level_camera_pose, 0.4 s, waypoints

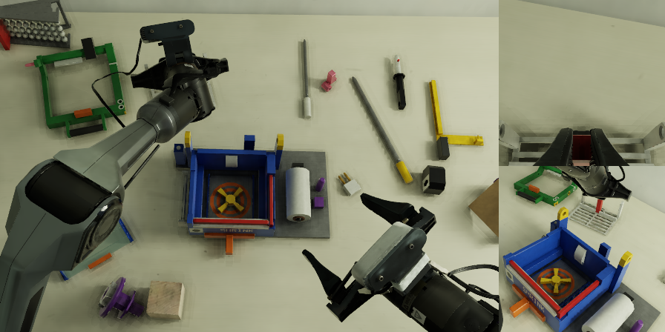R 137 609 193, -58 42 70, 72 -15 68, 99. L -102 773 557, -19 66 73, 97 1 25, 12. Camera 849, 3 91 42, 100 -4 0
R534652298442542570572485568099 L475693389481566573597501525012

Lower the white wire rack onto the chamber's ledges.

L474689389481566573597501525000
